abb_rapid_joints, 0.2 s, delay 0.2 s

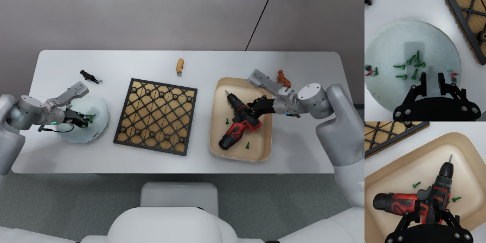R joints 48 68 -39 -105 27 61 61, 439 -267 172, 29 41 -87, 81 -58 0, 21. L joints -34 78 34 -102 -35 65 -47, 419 370 109, 28 -19 -94, -62 -79 -3, 20. Camera 138 -9 909, 32 -1 -95, 0 -100 1
T_ROB_R: MoveAbsJ [47.7,68.1,-38.7,-104.8,27.2,60.6,61.4], vmax, fine, tool0;
T_ROB_R: g_MoveTo 21.0;
T_ROB_L: MoveAbsJ [-33.7,77.5,33.7,-102.4,-34.8,65.4,-46.8], vmax, fine, tool0;
T_ROB_L: g_MoveTo 19.9;

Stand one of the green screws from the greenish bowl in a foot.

T_ROB_R: g_MoveTo 20.1;
T_ROB_L: MoveAbsJ [-45.3,75.3,49.2,-97.7,-4.5,40.6,-67.6], vmax, fine, tool0;
T_ROB_L: g_MoveTo 20.2;
